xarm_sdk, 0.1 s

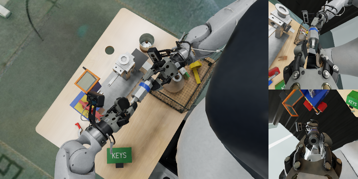R 276 -79 332, 36 92 -13, -70 17 -70, 44. L 286 20 351, -18 -94 -29, -71 -8 70, 30. Camera 220 101 1107, 11 -17 -98, -84 -54 0
right.set_servo_cartesian([275.7, -79.1, 332.1, -101.0, 44.9, -29.2])
right.set_gripper_position(307)
left.set_servo_cartesian([285.7, 20.5, 350.9, 112.9, -40.9, -26.5])
left.set_gripper_position(214)

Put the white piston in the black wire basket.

right.set_servo_cartesian([275.9, -79.1, 332.4, -100.9, 44.9, -29.1])
right.set_gripper_position(0)
left.set_servo_cartesian([284.6, 13.6, 349.9, 113.0, -41.0, -26.6])
left.set_gripper_position(212)
